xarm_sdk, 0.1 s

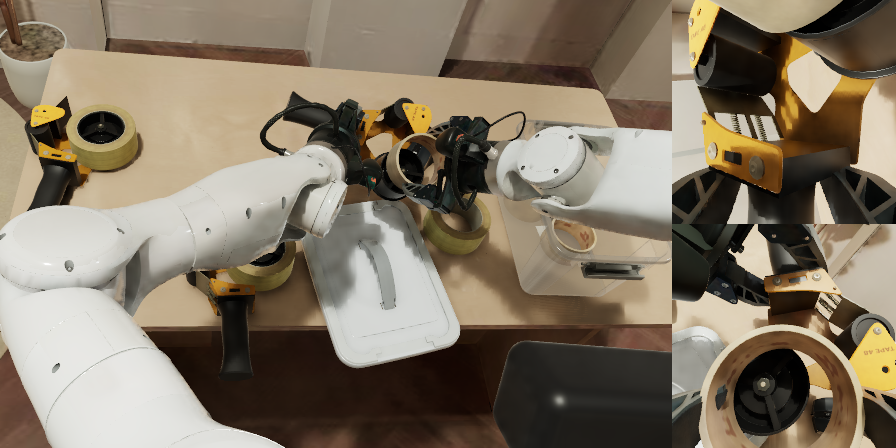R 572 -38 186, 56 49 -66, 82 -36 43, 84. L 648 68 170, 88 -31 -37, -33 18 -93, 45. Camera -33 203 853, 57 -14 -81, 0 -99 17
right.set_servo_cartesian([571.8, -37.8, 186.2, 146.8, -37.5, 88.0])
right.set_gripper_position(833)
left.set_servo_cartesian([647.9, 68.3, 169.7, -111.6, 3.4, -110.8])
left.set_gripper_position(446)

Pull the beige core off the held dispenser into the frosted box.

right.set_servo_cartesian([576.7, -42.5, 181.4, 147.0, -38.1, 90.3])
right.set_gripper_position(422)
left.set_servo_cartesian([648.0, 68.2, 169.9, -111.7, 3.3, -110.9])
left.set_gripper_position(0)
